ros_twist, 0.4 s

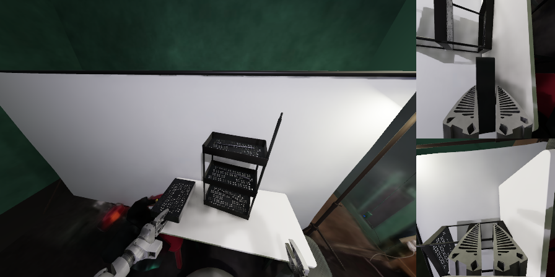R 299 -388 144, 99 -11 -2, -1 10 -100, 34. L 450 278 109, 88 -31 -36, -35 8 -93, 53. Base. Camera 55 22 884, 87 0 -49, 0 -100 1

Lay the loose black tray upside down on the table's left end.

right_twist: {linear: {x: 0.000, y: 0.000, z: 0.000}, angular: {x: 0.00, y: 0.00, z: 0.00}}
right_gripper: {position: 0.035}
left_twist: {linear: {x: -0.011, y: 0.000, z: -0.066}, angular: {x: -0.01, y: -0.10, z: 0.00}}
left_gripper: {position: 0.013}
cmd_vel: {linear: {x: 0.000, y: 0.000}, angular: {z: 0.000}}
